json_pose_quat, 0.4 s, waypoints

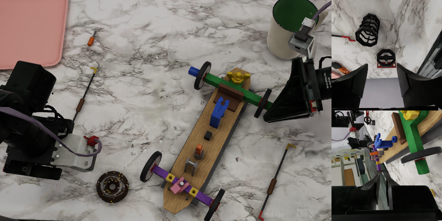R 259 -161 120, -4 91 -41, 26 -39 -88, 13. L 186 308 61, 3 3 -100, -100 10 -2, 62. Camera 1 -1 697, 41 6 -91, 4 -100 -5
{"right": {"position": [0.259, -0.161, 0.120], "rotation": [0.538, -0.832, -0.119, -0.056], "gripper": 0.013}, "left": {"position": [0.186, 0.308, 0.061], "rotation": [0.019, -0.672, 0.740, 0.002], "gripper": 0.062}}

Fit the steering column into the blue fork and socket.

{"right": {"gripper": 0.012}, "left": {"position": [0.179, 0.311, 0.058], "rotation": [0.017, -0.669, 0.743, 0.014]}}
